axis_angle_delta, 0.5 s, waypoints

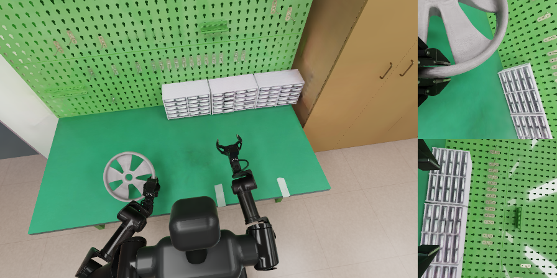R 651 -203 261, 98 11 14, 10 -99 8, 107. L 483 244 136, 92 -4 -40, -15 -96 -25, 19. Camera -128 -49 1390, 56 -4 -83, -11 -99 -3

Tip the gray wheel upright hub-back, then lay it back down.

left position: -0.2 0.0 5.6; rotation: 0.04 -1.00 -0.01 22.6; gripper: 0.0
